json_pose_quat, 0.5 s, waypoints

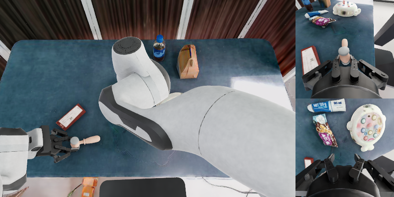R 500 52 164, -7 -2 -100, -49 -87 5, 70. L 370 311 35, 23 -63 -74, -93 -36 1, 33. Camera 207 -12 866, 43 3 -90, 6 -100 0
{"right": {"position": [0.500, 0.052, 0.164], "rotation": [0.017, 0.967, -0.254, -0.029], "gripper": 0.070}, "left": {"position": [0.370, 0.311, 0.035], "rotation": [0.207, 0.770, -0.528, 0.293], "gripper": 0.033}}

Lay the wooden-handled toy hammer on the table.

{"right": {"position": [0.506, 0.047, 0.160], "rotation": [0.019, 0.976, -0.216, -0.033]}, "left": {"position": [0.370, 0.311, 0.036], "rotation": [0.208, 0.768, -0.531, 0.293], "gripper": 0.062}}
